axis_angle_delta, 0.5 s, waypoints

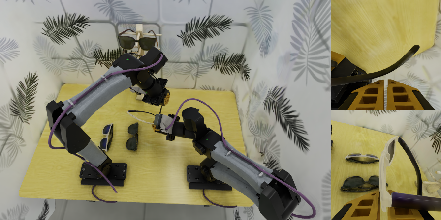R 152 9 179, 30 90 -31, 92 -20 33, 4. L 224 -31 247, 8 -45 -89, 88 -39 27, 0. Camera -195 -49 871, 52 2 -86, 4 -100 0

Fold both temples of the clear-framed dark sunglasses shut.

right position: 0.0 0.0 0.0; rotation: -0.67 0.74 0.01 0.1; gripper: 0.0
left position: -0.1 4.3 -3.1; rotation: 0.96 -0.11 0.25 5.9
